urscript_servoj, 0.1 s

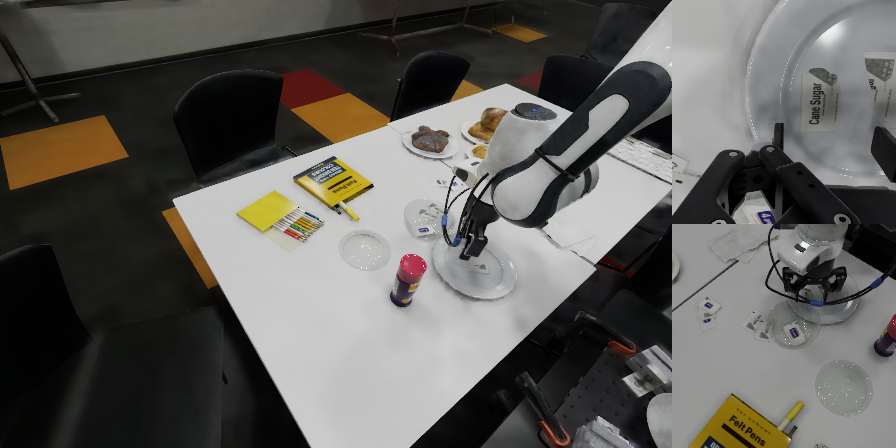R joints -8 27 1 -141 -4 168 -46, 463 -59 24, 0 0 -100, -65 76 0, 67. Camera 249 528 618, 53 -45 -72, -59 -80 7
servoj([-0.1476, 0.4712, 0.0098, -2.4551, -0.0750, 2.9377, -0.7967])
rq_move(63)

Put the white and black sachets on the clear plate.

servoj([-0.1482, 0.4589, 0.0104, -2.4611, -0.0734, 2.9326, -0.7960])
rq_move(64)
